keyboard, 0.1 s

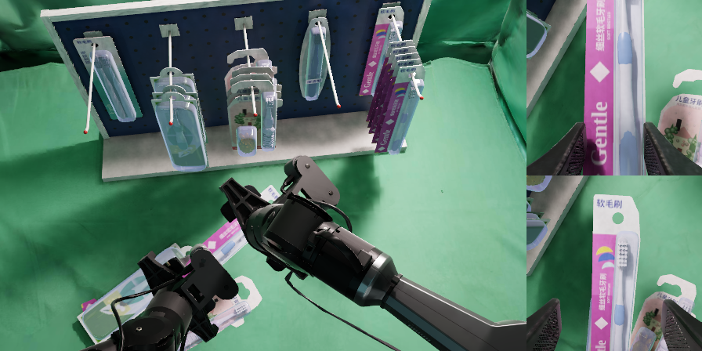R -29 701 311, -25 87 42, 65 47 -60, 68. L -124 763 260, 11 71 69, 61 50 -61, 39. Camera 908, -2 87 49, 100 2 0

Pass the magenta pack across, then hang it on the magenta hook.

L> x11
